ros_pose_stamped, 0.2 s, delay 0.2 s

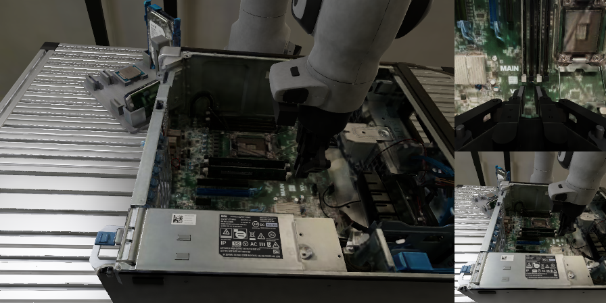R 324 234 58, 0 0 -100, -88 -47 0, 14. Camera 722 256 465, -64 -27 -72, -46 88 8
pose: {position: {x: 0.3239, y: 0.2339, z: 0.0578}, orientation: {x: 0.856, y: -0.516, z: -0.002, w: 0.001}}
gripper: {position: 0.0142}

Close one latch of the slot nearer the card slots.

pose: {position: {x: 0.3231, y: 0.2319, z: 0.0607}, orientation: {x: 0.857, y: -0.516, z: -0.002, w: -0.001}}
gripper: {position: 0.0145}
